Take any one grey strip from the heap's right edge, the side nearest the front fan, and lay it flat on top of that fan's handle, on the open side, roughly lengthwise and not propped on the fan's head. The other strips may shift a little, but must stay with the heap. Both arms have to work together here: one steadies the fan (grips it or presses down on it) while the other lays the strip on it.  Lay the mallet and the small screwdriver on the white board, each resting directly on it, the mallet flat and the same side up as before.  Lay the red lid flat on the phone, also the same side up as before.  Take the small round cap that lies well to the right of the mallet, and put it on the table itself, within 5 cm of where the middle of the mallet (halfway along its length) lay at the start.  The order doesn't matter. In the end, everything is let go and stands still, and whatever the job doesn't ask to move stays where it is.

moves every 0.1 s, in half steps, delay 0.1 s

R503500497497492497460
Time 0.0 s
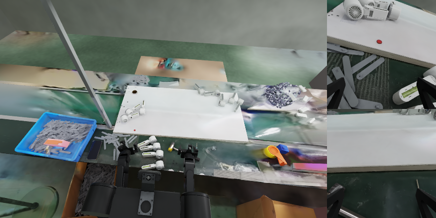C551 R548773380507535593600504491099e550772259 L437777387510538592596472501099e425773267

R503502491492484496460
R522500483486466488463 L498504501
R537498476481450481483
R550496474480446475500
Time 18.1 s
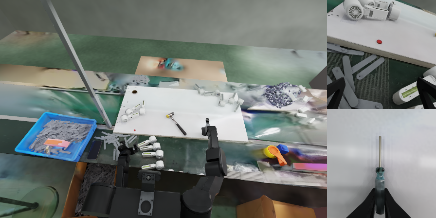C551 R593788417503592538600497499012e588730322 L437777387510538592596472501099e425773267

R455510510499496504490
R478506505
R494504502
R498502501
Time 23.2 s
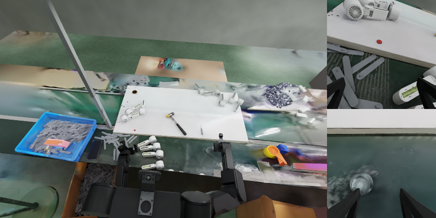C551 R615791382506595532600496491054e606732290 L437777387510538592596472501099e425773267

R449532510499496509500
R447532512499496509500
R449530512499496509500
R449530512499496509500
R452530509498496507460
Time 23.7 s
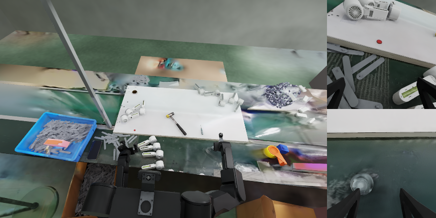C551 R614791383506595532600497491054e606733291 L437777387510538592596472501099e425773267

R454528506498496507460
R463528503497498505471
R476528497495500504491
R482526495
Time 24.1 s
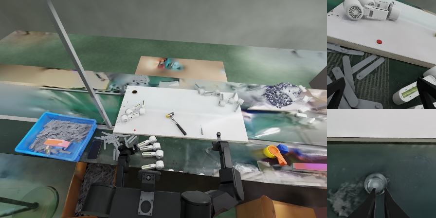C551 R610792385503594533600499494011e605734292 L437777387510538592596472501099e425773267

R482526495
R482526495
R481516493
R480506490
R479482488
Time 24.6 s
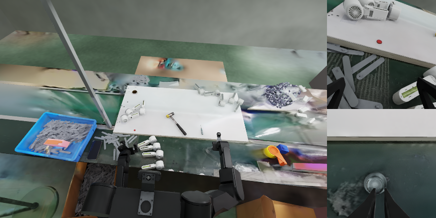C551 R611792385504595532600499493011e605734291 L437777387510538592596472501099e425773267

R483462484
R486456494
R498458501506498498500
R511474496
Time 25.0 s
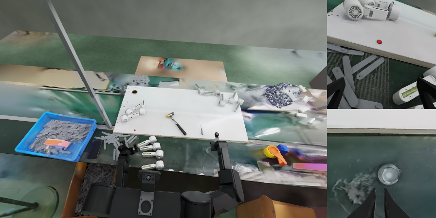C551 R605789383501596529600501494011e605735290 L437777387510538592596472501099e425773267

R519484494
R521488493
R521488493
R519488494
R519488494
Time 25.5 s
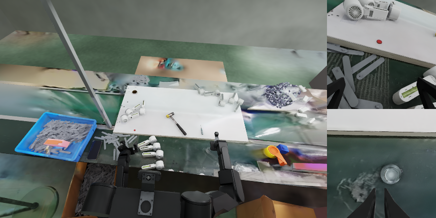C551 R605787383501595530600500495011e605734290 L437777387510538592596472501099e425773267

R513490496
R506496498
hold
hold
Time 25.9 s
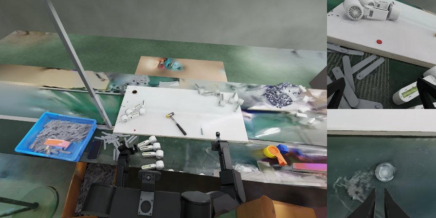C551 R606786382502595530600499494011e606734289 L437777387510538592596472501099e425773267

R504502505494500500540
R506504513488500502540
R510506526484502501530
R503516530480502502511
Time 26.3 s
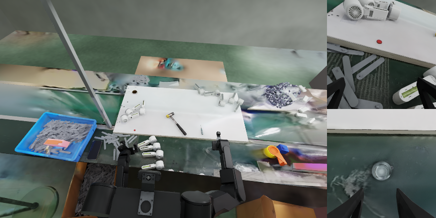C551 R609785382503597525600499493048e606732291 L437777387510538592596472501099e425773267

R490532528483500505500
R481544527485500505500e480490557
R461558523492498507500e477502547
R454558521496494508500
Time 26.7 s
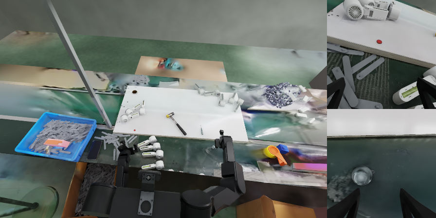C551 R616787384505599515599496490055e606727299 L437777387510538592596472501099e425773267

R452554515496494508500
R452550515497496505500
R449536518499496504500
R444534515498494507500
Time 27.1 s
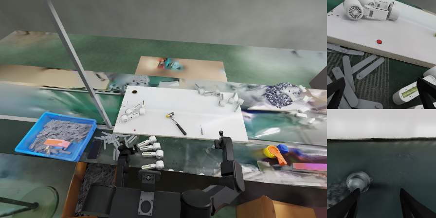C551 R617792385505599515600497491055e605727301 L437777387510538592596472501099e425773267

R444532515498494507500
R444532515496494508500
R444532515496494508500
R446532515498496507500
R446532515498496507500
R444532515498494507500
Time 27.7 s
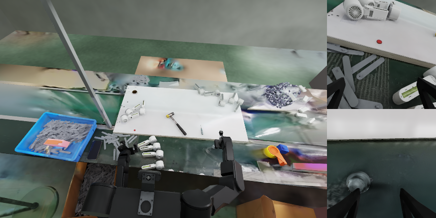C551 R617792385504599515600497491055e605727301 L437777387510538592596472501099e425773267

R444520515498494507500
R446506515498494507500
R446494515497494505500
R451486517499494504500
R455492518504494505500
R465502515503496503500
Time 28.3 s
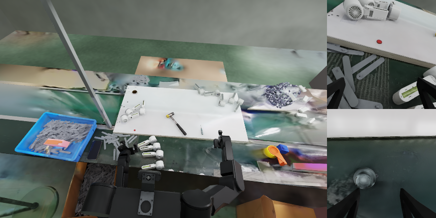C551 R614789385504599513600497491055e605727301 L437777387510538592596472501099e425773267

R472508511
R473510508
R473510508
R474510510
R474510510
R473510508
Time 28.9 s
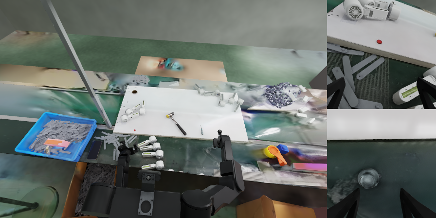C551 R613789386504599514600497492055e605727301 L437777387510538592596472501099e425773267

R477508507
R487506504
R494502502
Re503492503
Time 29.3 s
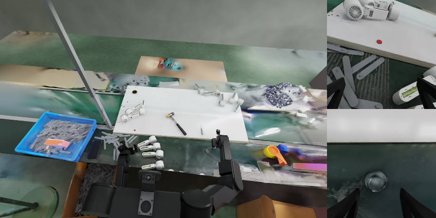C551 R611790386502599514600499493055e604728302 L437777387510538592596472501099e425773267

hold
R506498498
R509492501
R509494501
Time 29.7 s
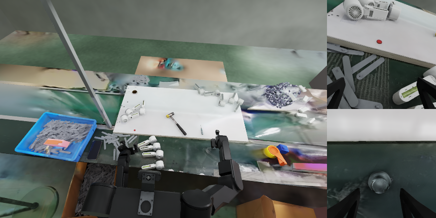C551 R609791386501599513600500493055e604728302 L437777387510538592596472501099e425773267

R508498504
R506504505
R503510503
R501518502
R498520501
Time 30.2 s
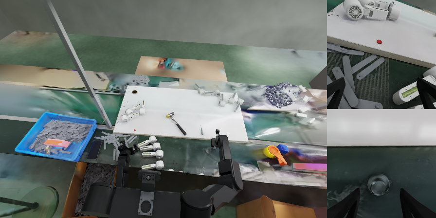C551 R610791387502599515600499492055e604727303 L437777387510538592596472501099e425773267

R492520502
R489522504e496494514
R487524504e496494514
R494520500
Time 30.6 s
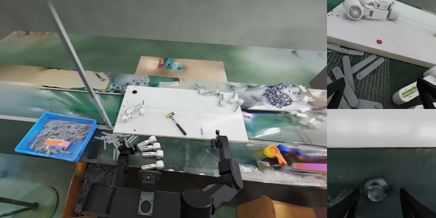C551 R610794388502599515600499493055e604727304 L437777387510538592596472501099e425773267

R497516499
R494514500
R492510500
R490508501
